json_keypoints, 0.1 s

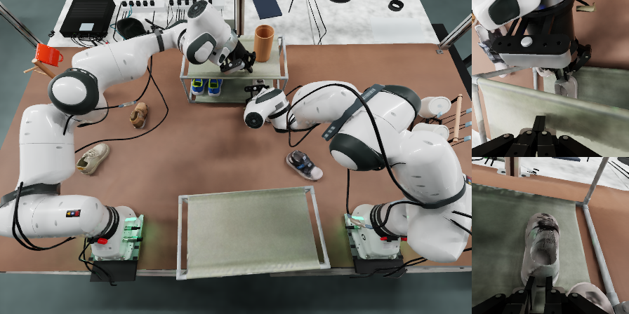R 625 -96 34, 78 -14 -61, -1 -98 21, 16. L 641 -41 204, 11 -51 -85, 6 86 -51, 0. Camera -50 18 932, 35 1 -94, -1 -100 -1
{"right": {"points": [531.5, -79.1, 107.4, 625.0, -78.8, 30.0, 624.6, -113.6, 37.6]}, "left": {"points": [627.8, 19.6, 306.2, 641.7, -32.8, 198.7, 640.6, -50.0, 208.8]}}

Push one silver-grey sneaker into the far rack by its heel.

{"right": {"points": [535.2, -75.6, 109.5, 628.5, -77.0, 31.9, 627.5, -111.7, 39.5]}, "left": {"points": [627.4, 18.8, 296.8, 640.8, -32.8, 188.8, 639.6, -50.1, 198.8]}}
